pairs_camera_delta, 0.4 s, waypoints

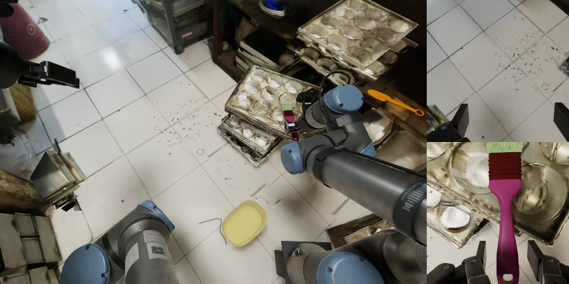R 321 -42 779, 0 20 98, 100 -2 0, 46. L -340 -128 431, 1 -5 100, 100 3 -1, 87. Camera 1007, -1 -44 -90

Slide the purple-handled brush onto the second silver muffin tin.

R: position x=+0 y=+0 z=+0 rotation rx=-0.3 ry=+0.1 rz=+0.0 grip=-41
